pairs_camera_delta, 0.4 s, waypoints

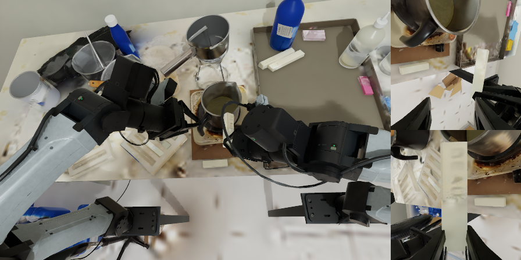R 89 32 529, -48 -1 88, 85 25 47, 22. L -14 -12 525, 72 13 68, 68 -34 -65, 45. Camera 727, -14 -38 -92

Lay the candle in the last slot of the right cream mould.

R: position x=-27 y=-11 z=-8 rotation rx=+1.8 ry=-3.0 rz=+2.8 grip=-13 | L: position x=+22 y=-14 z=-14 rotation rx=+3.5 ry=+5.4 rz=+1.1 grip=+1
